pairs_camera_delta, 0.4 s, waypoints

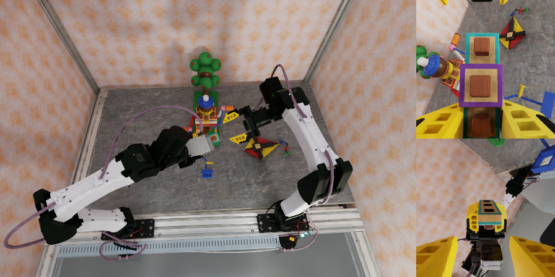R 71 -28 752, -90 36 23, 37 93 3, 53. L -36 19 765, 52 -22 82, 36 93 1, 31. Camera 956, 0 -52 -85

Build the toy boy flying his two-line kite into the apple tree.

R: position x=-4 y=+5 z=-4 rotation rx=-2.8 ry=-1.5 rz=-0.8 grip=+1 | L: position x=+7 y=-2 z=-18 rotation rx=+1.6 ry=+5.8 rz=-0.4 grip=-31
